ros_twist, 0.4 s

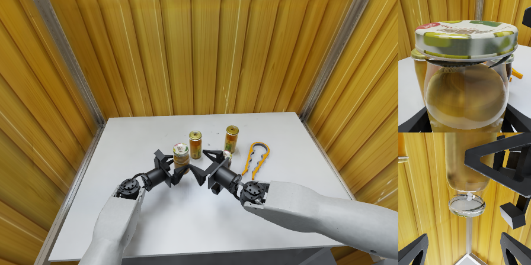R 569 63 208, 66 75 -3, -75 66 0, 74. L 615 127 132, 64 -77 -10, -77 -64 1, 64. Base. Camera 154 59 747, 71 0 -70, 0 -100 0

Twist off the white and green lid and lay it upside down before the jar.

right_twist: {linear: {x: 0.017, y: 0.020, z: 0.019}, angular: {x: 0.03, y: -0.03, z: 0.10}}
right_gripper: {position: 0.074}
left_twist: {linear: {x: -0.001, y: -0.001, z: -0.003}, angular: {x: -0.01, y: 0.00, z: -0.02}}
left_gripper: {position: 0.023}
cmd_vel: {linear: {x: 0.000, y: 0.000}, angular: {z: 0.000}}
